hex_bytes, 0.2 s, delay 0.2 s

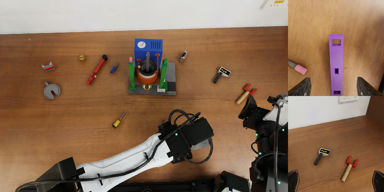R 364 525 190, 30 35 89, 95 0 -32, 79. L 126 668 81, 24 97 8, 26 2 -96, 55. Camera 787, 1 93 37, 100 -1 0

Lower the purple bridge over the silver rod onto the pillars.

80080080080080080037B7F88018BF7F57F07FE70E
